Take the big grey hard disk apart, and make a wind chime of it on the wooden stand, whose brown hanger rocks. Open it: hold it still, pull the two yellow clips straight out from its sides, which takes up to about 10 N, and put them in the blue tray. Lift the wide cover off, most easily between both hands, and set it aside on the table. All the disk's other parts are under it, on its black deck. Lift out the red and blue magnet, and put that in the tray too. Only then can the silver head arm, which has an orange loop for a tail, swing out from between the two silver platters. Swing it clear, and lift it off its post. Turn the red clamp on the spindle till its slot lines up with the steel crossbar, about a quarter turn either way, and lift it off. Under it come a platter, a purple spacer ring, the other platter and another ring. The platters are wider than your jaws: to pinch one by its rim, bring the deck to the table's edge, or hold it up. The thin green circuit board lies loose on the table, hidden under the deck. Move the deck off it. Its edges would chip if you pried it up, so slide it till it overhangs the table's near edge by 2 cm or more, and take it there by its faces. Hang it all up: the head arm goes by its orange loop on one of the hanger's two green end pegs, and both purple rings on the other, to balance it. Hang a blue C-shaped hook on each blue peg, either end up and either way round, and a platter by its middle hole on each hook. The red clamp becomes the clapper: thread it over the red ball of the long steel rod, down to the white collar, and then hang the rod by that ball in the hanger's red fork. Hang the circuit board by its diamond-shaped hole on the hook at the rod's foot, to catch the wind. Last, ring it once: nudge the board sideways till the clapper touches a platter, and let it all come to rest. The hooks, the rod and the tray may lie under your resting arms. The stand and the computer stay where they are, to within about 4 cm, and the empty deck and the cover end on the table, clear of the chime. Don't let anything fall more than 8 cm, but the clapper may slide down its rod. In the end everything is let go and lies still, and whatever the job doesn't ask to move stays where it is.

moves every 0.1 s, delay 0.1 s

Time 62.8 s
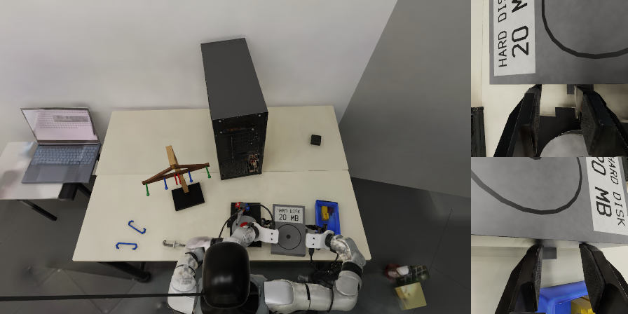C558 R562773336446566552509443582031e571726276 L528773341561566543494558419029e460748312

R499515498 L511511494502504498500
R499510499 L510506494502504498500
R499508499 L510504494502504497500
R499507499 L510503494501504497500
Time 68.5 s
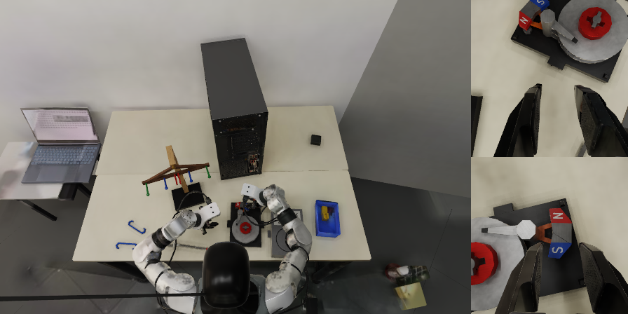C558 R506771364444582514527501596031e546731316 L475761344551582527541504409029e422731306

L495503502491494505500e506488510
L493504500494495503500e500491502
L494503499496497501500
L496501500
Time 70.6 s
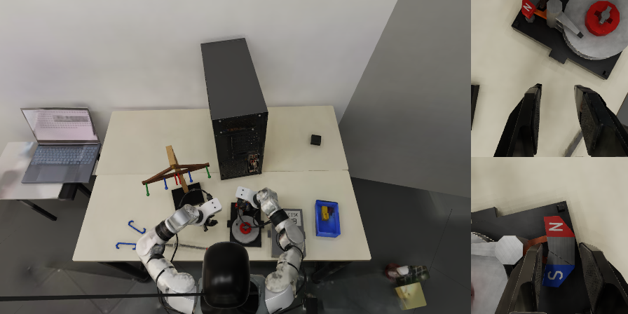C558 R501781366446583516527499596031e540735317 L474762345545587522547498412029e425727310

R498504498
R499504498
R499503498499500500469
R499502498499500500469
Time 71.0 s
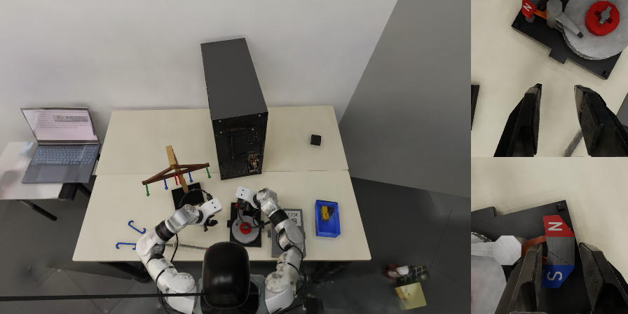C558 R501781366446583516527499596025e540736317 L474762345545587522547498412029e425727310

R499502499499500500476
R499502499499500500476
R499502499499500500476
R499498499
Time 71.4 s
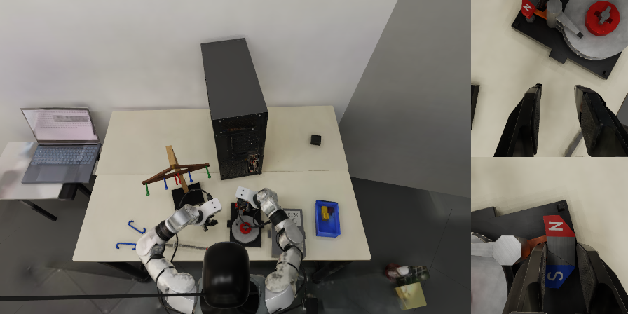C558 R501781366446583516527500596025e540736317 L474762345545587522547498412029e425727310

R499494498
R499491498
R500488499
R499485501
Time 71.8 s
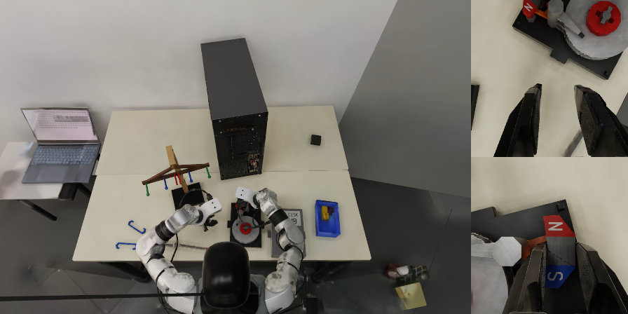C558 R501781365448584515528500596025e540735317 L474762345545587522547498412029e425727310

R498482502
R496483503502499502490
R497486503502499502490
R497488503502499502490
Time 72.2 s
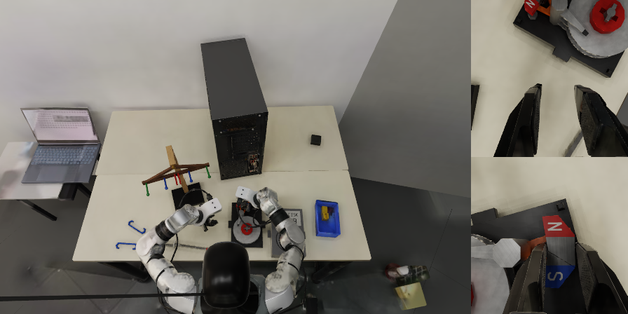C558 R502779365448584515528500596025e541734317 L474762345545587522547498412029e425727310

R497488503502499503490
R496488503502499503490
R496489503502499503490
R496491503
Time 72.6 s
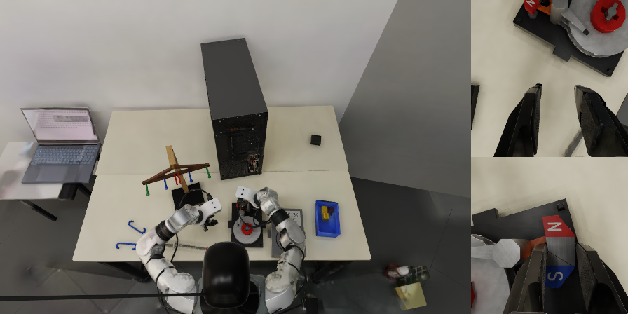C558 R502778365448584515528500596024e541734317 L474762345545587522547498412029e425727310

R497493502
R498496502
R499498501
hold
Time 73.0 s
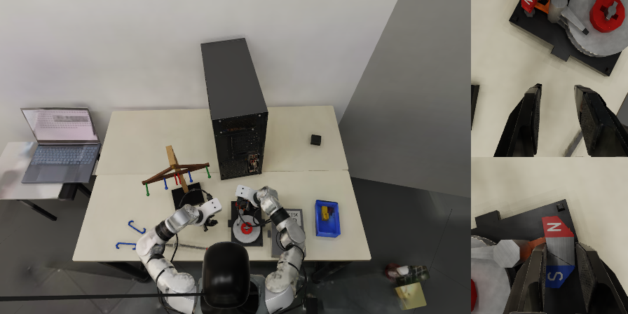C558 R501777365446583516527499596024e541734317 L474762345545587522547498412029e425727310

hold
hold
R500503501 L508508508504500494491
R500506502 L516516517507500487491
R500509502 L522521525510500483486
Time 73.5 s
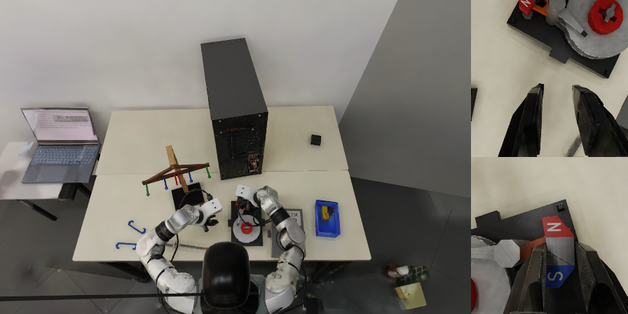C558 R501777366446582516528500596024e541734318 L476764346551583524547497412021e425731309

R500510502 L524520527512501482490
R502513502 L525520527513501483489
R504515501 L523521526512501483494
R504514499499501497490 L515514518509501489500
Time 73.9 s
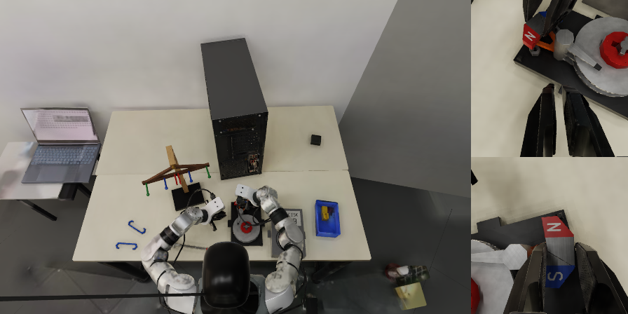C558 R500777367443581516526499596024e539734318 L484772354565569532546497412004e427739306

R505513498498501496490 L510516512506501494496
R506513496498501496490 L510518507503501497500
R506513496498501496490 L509516503
R506511496498501496490 L506516502
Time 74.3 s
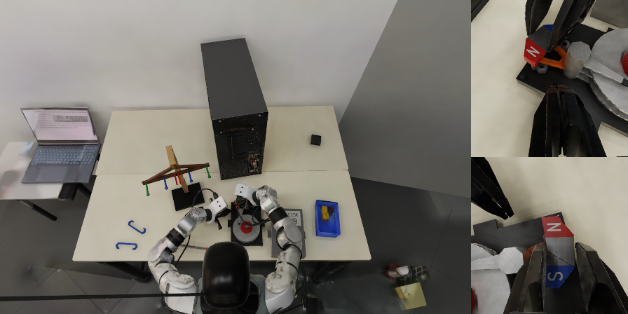C558 R499778368443581517526499596024e539734318 L488778359571560536546498411000e431745306

R507512496498501496490 L506516500
R506511496498501497490 L506517500
R504507497 L504511499
R503505498 L503510498
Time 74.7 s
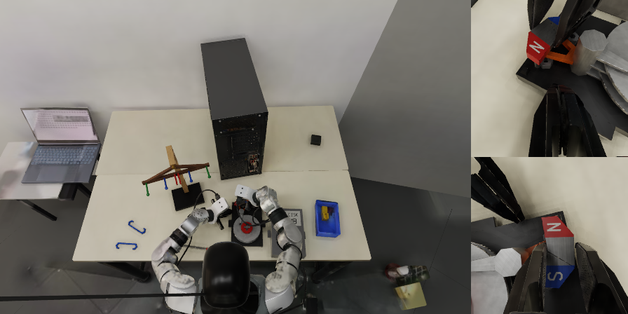C558 R500779367445582517527498596024e539735318 L489782360571560537547499412000e433747306

R503505498 L503510496
R503505498 L503510496
R503505498 L503509496
R503505498 L503510496
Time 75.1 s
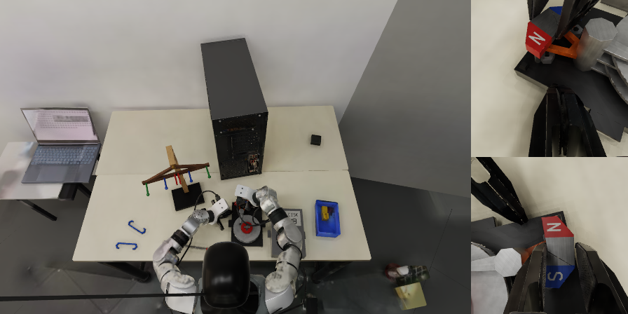C558 R500779367445582517527498596024e539735318 L490784360571559537547499412000e434748306

R503505498 L503512496
R502505498 L502512495
R502505498 L500512493
R503505498 L500512492497501502500
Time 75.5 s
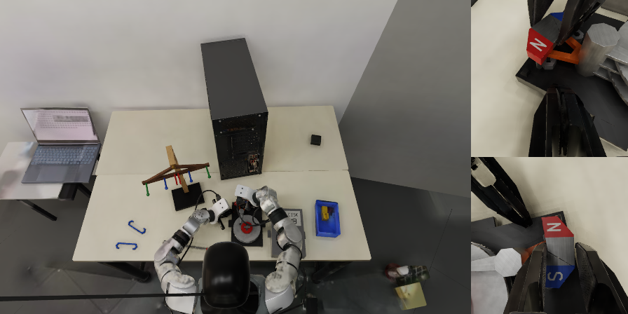C558 R500779367445582517527498596024e539735318 L491784361573557538546500411000e434748306

R503505498 L500512492497501502500
R503505498 L500512492497500502500
R502505498 L500512492497500502500
R503505498 L500512492496500502500
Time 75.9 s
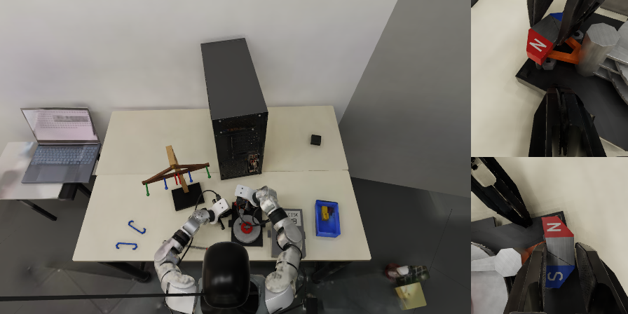C558 R500779367445582517527498596024e539735318 L491784361573557538546501411000e434748306

R503505498 L500512491496501502500
R502505498 L500512491496501502500
R503498498 L500512492496500502500
R503491498 L499512492497500503500
R502485498 L499512492496500502500
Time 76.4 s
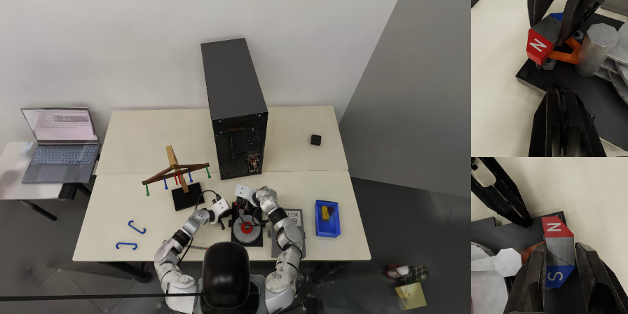C558 R501779367446583517527498596024e539734318 L491784361573557538545501411000e434748306

R500480499 L498511492497500503500
R500471501 L494501491496500503500
R499463503500500502490 L490490489496500503500
R510465506497504502490 L492482488496500502500
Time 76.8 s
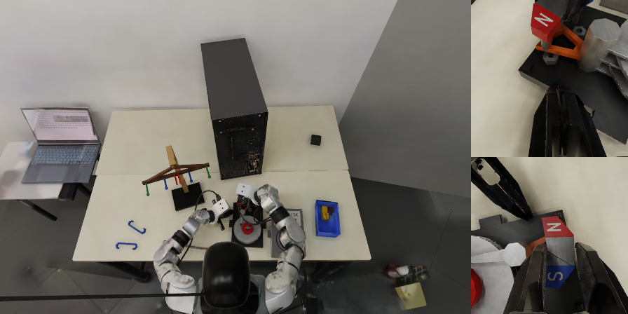C558 R503772367448584516528499596024e541731319 L487784360570561537547500411000e433747305

R522473510494508502490 L500474489
R531481512493511502490 L502475490498501500500
R535487507494512502490 L504475492496498504515
R538490502495512501490 L507475491493496508515
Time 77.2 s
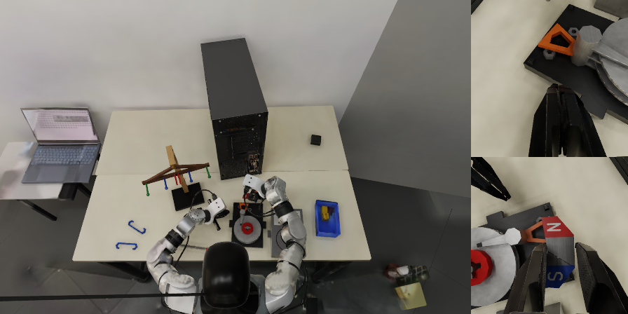C558 R512766369449585515540508592024e542725319 L486776358568563537548500412004e430743306

R537491500496512500490 L508478490492496510512
R535494495497512500490 L508489489491496510523
R535497492497513499490 L507498490490496511521
R534496489498513500490 L506502492490495512511
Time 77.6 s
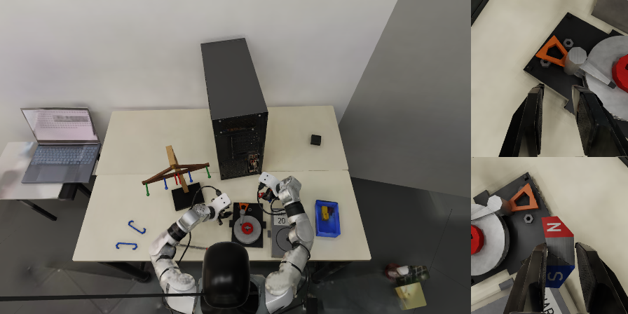C558 R528766367456588518555511583024e548724316 L489769356557574534553499415035e433739312

R517494495500507502490 L503503495493496508500
R518495493501507501490 L508504495494497508500
R523495491502509501490 L516501496494497510500
R532496487502512500490 L524499495493497512500
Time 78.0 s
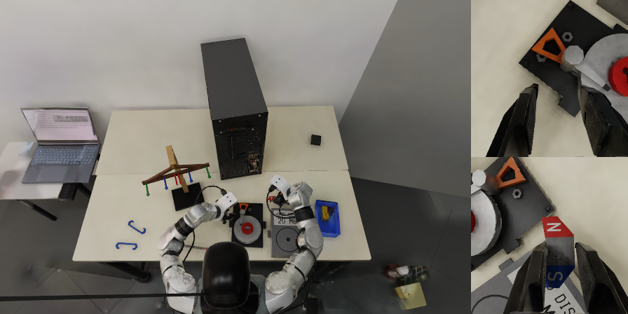C558 R539766363460589521565511575024e554724312 L493769355547582531556499417035e441737316

R518494493503508501490 L511501497494497510500
R517493494503508502490 L501503498497498506500e505490505
R523493491504510501490 L497503499e494491502
R533494487504513500490 L503502496
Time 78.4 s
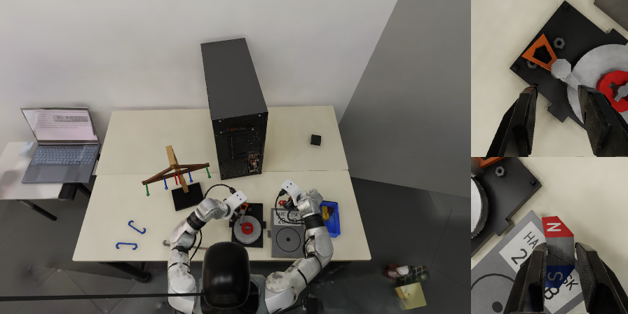C558 R549767358465590526575510566024e561724305 L495769355538588530560501420035e449735319

R519492494504507501490 L505501496
R518490496505507502490 L503500498
R526491493506510501490
R535491489506513500490 Le494490502
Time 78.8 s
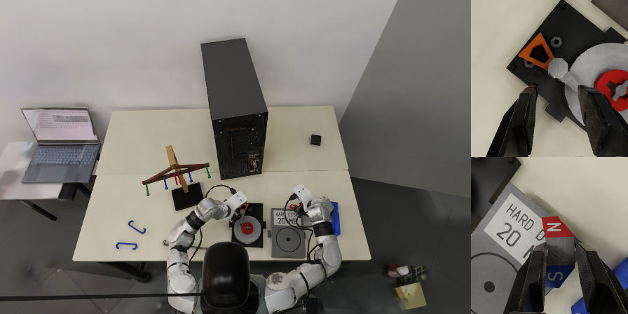C558 R557767354469590530581508558024e565723299 L496769354539588528559500419035e448733320

R519489496506508501490 Le493488502
R520487498507508501490 L502501498
R527488495507510500490 L502502498
R534487493507512499490
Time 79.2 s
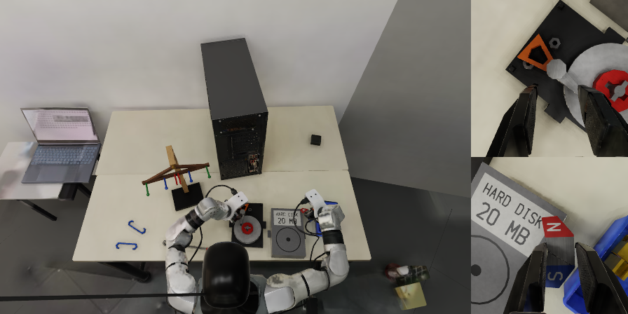C558 R568767348476590537589505545024e568722292 L496769354539587528558501418035e446731320

R523487499507508501490 L498500501
R519486501507507501490 Le494490501
R519487501507507501490 Le494489501
R520487500506507500490
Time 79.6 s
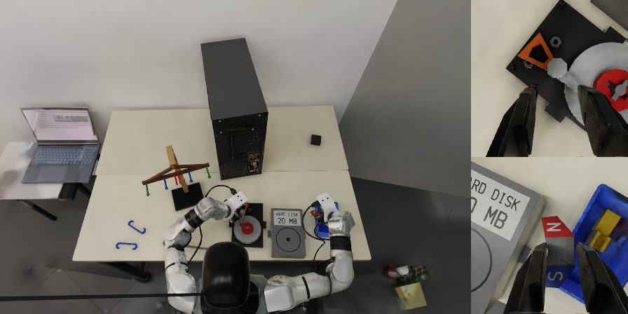C558 R575765346479589542592504538024e570720288 L496769354539588529558501419035e446730320

R516488501506506500490
R514489501506505500490
R512490501505504500490
R511489503505503500490
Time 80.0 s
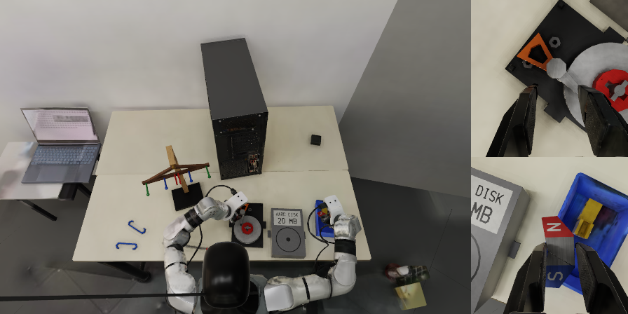C558 R580764344483587546595502532024e570719286 L496770354539588528558500419035e445728320

R511489503505503500490
R511490502504504499490 Le497492501
R510490501504504500490 Le497492501
R507491501504503500490
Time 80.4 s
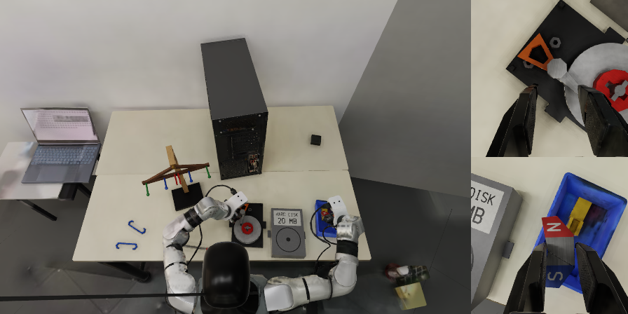C558 R583763344484587548596502529024e570718285 L496769354539587529559501419035e445727321

R506492502503502500490 L500502499
R503491504503500500490
R503492504503500499490
R503497500
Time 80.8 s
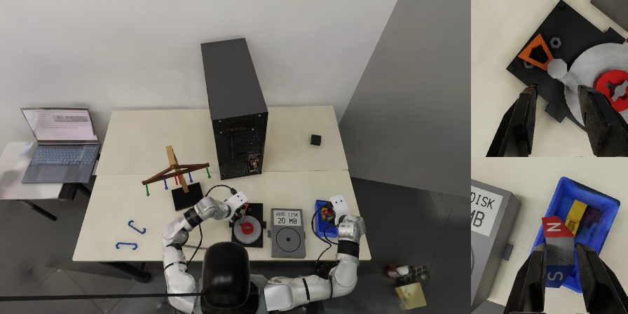C558 R584762345485586549596502527024e570718285 L496769354539588529559501419035e444727321

R503496501
R501494503
R501495503
R500497502
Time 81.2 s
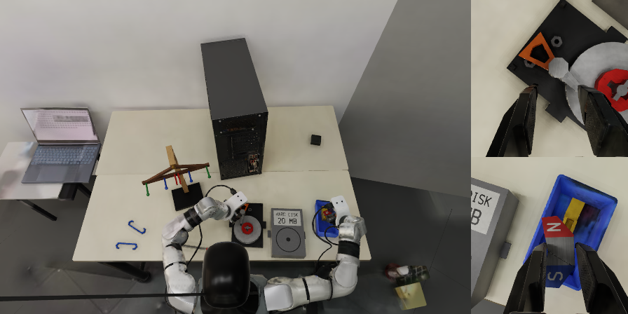C558 R584762344485586550596501527024e570718285 L496770354539588529559501419035e444727321

hold
hold
hold
R499515497 L505502503500499500500
R499529495 L510506506500498499500
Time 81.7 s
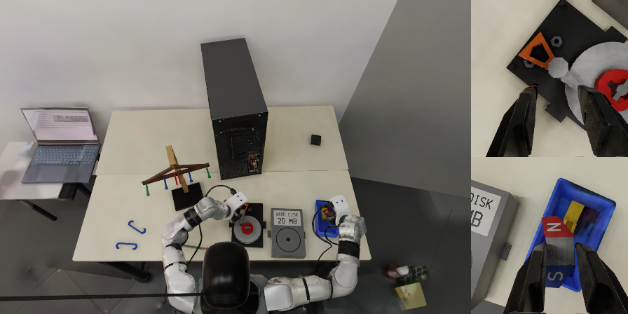C558 R585763344486585550596500527024e570719284 L496770354539588528559500419035e445727321

R497532496 L511507508
R495532501502499502490 L507509509
R497536502 L505511508
R499530501 L503509507
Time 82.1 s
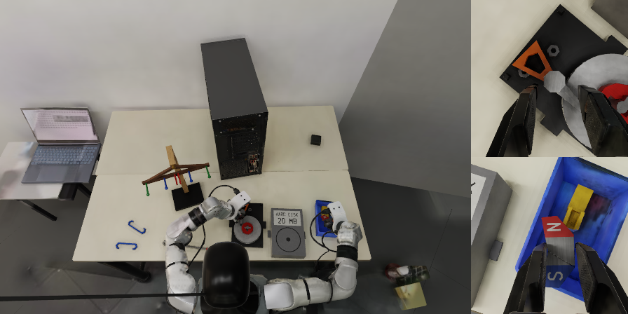C558 R583775344483584551596503527024e571723283 L500773356540587528560499420035e448728321

R503526497 L504511506
R502521499 L504514506
R500516499 L503511505
R501509499 L500507503
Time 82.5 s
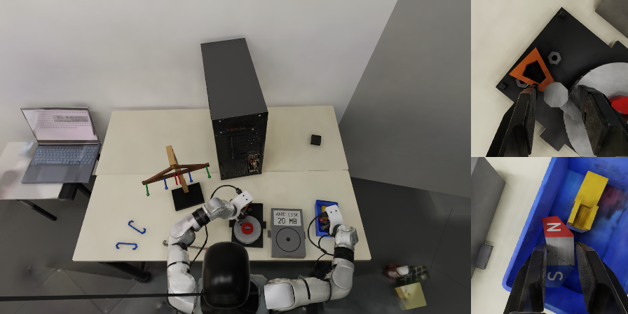C558 R584782344484584552596502527024e570728284 L502776358540587529560499420035e450729321

R500505498499499499514 L499503501501500501465
R499505497498499499513 L500502500501500501465
R498505497498499500510 L499502500501500501479
R499505496 L500502499500500501480
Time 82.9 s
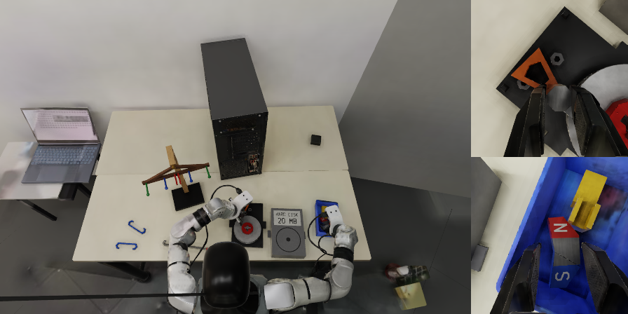C558 R584782344485584552596501527036e570729284 L502776358539587529560500420021e451729321

R499504497 L500502499500500501480
R499503499 L499502499500500501480
R500502499 L499502499500508500490
R499502499 L500502499500515501490
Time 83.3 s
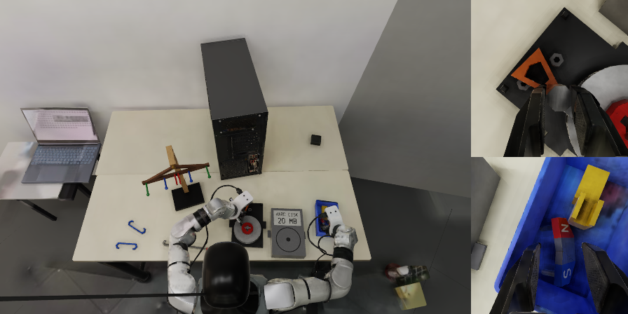C558 R584783344485585551596501527036e570729284 L502776358540587529559500419021e451728321

L499502499500520501490
L499502499500521501490
L499502499501521501490
L499502500501522501490
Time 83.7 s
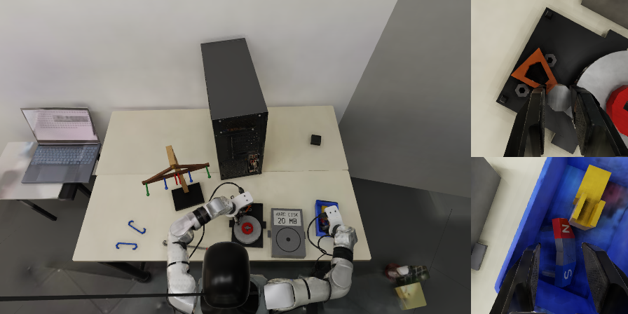C558 R584783344485585551596501527036e570729285 L502776358546587518537499407021e450725322

L499502500501522501490
L499502500500522501490
L499502499501521501490
L498502500501521501490
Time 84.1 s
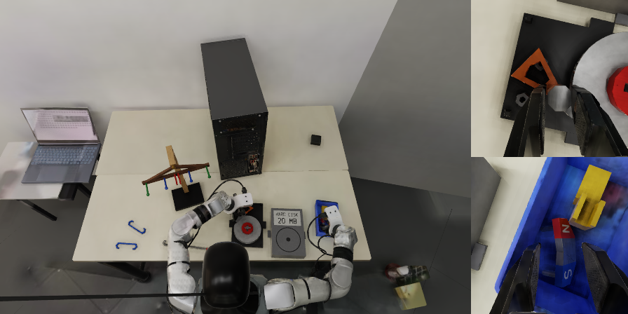C558 R584783344485585551596501527036e570729285 L502776357550587505511499401021e452724322

L499502499501522501490
L498501500501522501490
L498501500501522501490
L498501500500521501490
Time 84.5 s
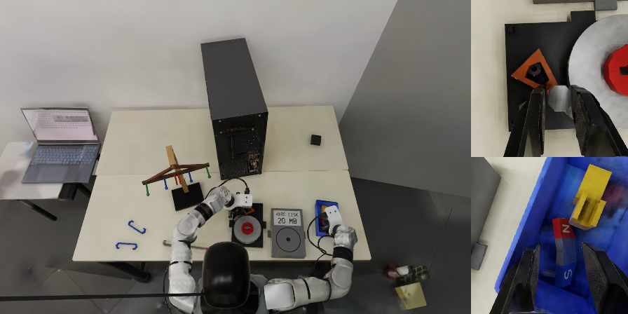C558 R584783344485585551596501527036e570729285 L503776357550586492484499401021e457725322

L497501501501513501490
L495501503501505500490
L496496501
L496491503
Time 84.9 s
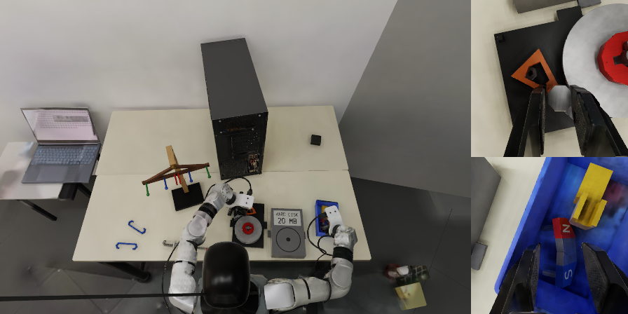C558 R584783344485585551596501527036e570729285 L503776356549586486472500404021e462726322

L497486502
L498483503
L499481503
L499481503
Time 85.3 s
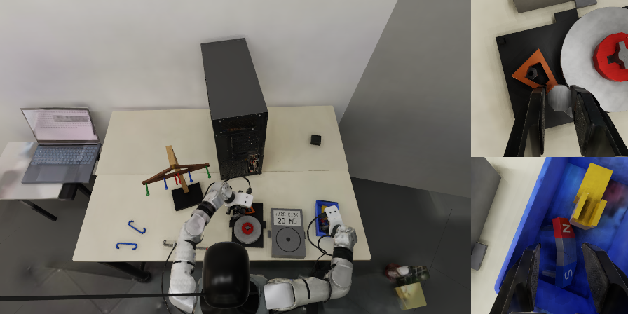C558 R584783344485585551596501527036e570729285 L502774356548586485472499404021e460724322

L500482503
L500484503
L500485503
L501486502
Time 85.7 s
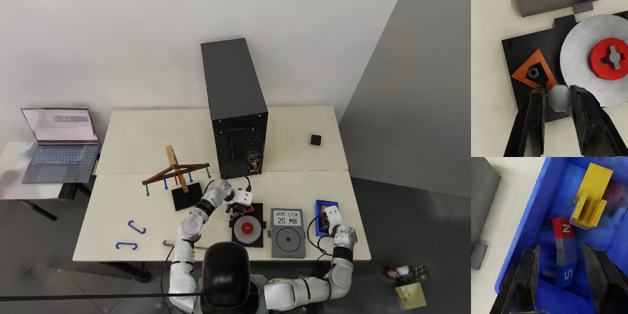C558 R584783344485585551596501527036e570729285 L502769357548587486473499404021e459722323

L501486502
L501485503
L501487503
L501490503
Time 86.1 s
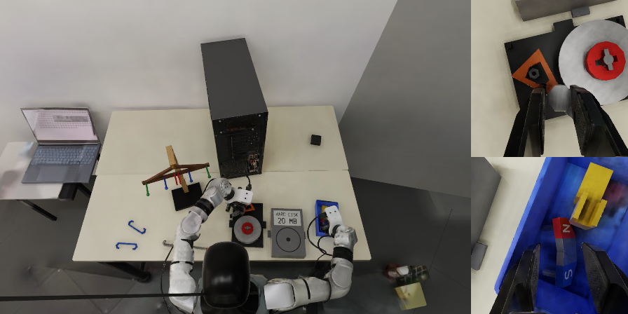C558 R584783344485585551596501527036e570729285 L502766357548587486472499404021e459720323

L500493503
L500493503
L500493503
L501496502
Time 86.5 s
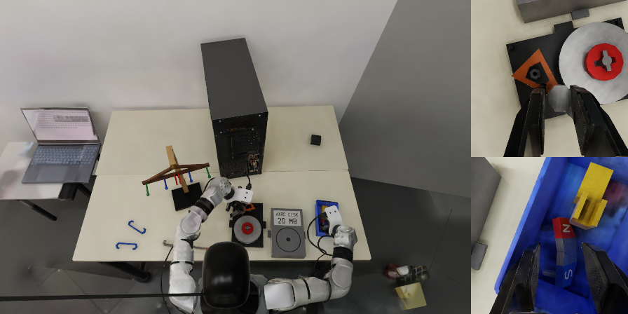C558 R584783344485585551596501527036e570729285 L502765357548586486473500404021e458719323

L500498501
hold
hold
hold
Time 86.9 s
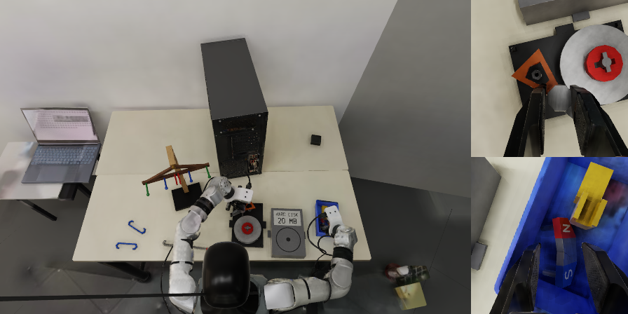C558 R584783344485585551596501527036e570728284 L502765357548586486473500404021e457718323

hold
R502485499 L496498498504499499490
R503470499 L492496495508497498490
R501465501 L493496491509498498490
R497459506504500501500 L497500488510499498490
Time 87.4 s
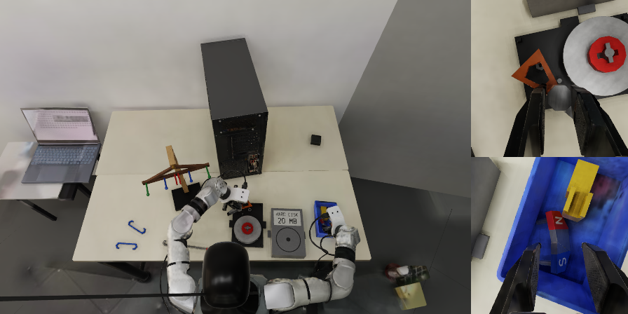C558 R586777341486587548596501526036e570725284 L498763357550587495478507403021e449717322

R495456506504499502500 L496501491513498496490
R495460506504499502500 L496501494512498496490
R480474507505499506500 L497499493511498495490
R466485508506499508500 L497496495512498495490
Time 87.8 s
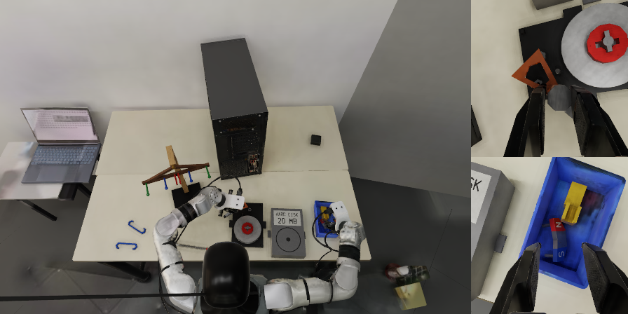C558 R584768341484586548596504526036e571719282 L495763355552585509481522404021e439715319

R457487510507498510500 L494495496513496495490
R454487512508498509526 L495494495513497495490
R454488512509498508526 L494493494513497494490
R453490511509498507514 L494492495513497494490
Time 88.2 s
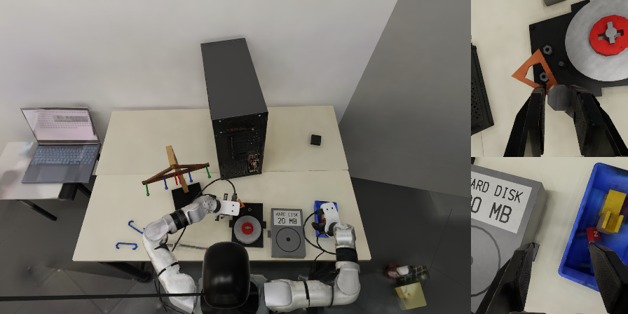C558 R570768341475583550595513527060e571718279 L490762354555580525489537408021e431715315

R453490511510498506500 L493491495514497494490
R454492508509498505500e501518495 L493489495514497494490
R454493506508498504500e500521496 L492488496515497494490
R455494504508498502500 L492487496515497494490
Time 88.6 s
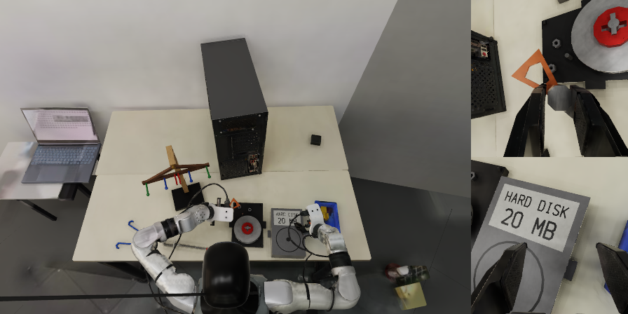C558 R556769342470578554594516529061e571722276 L487760353557573538496549413021e425714310

R456494502508498501500 L492486495515497494490
R456495500508498501500 L492484495515498494490
R456495499508498500500 L492483495515498494490
R455497496507497500500 L491483495515497494490
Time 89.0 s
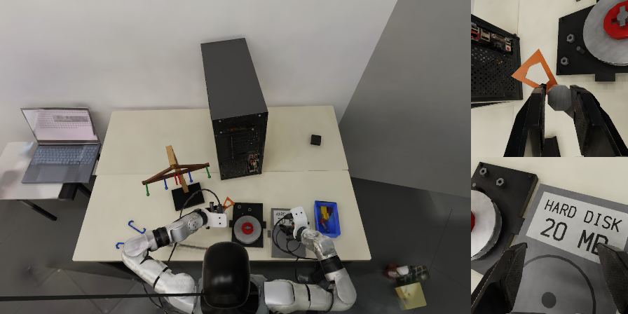C558 R540770341469574559594514532062e571730276 L481755351559560554505564423021e418714302

R455498494507497500500 L491483494515497494490
R456498491507497499500 L490483493515497494490
R457498489507498498500 L489482493514498494490
R457498488506498498500 L489481493514498494490
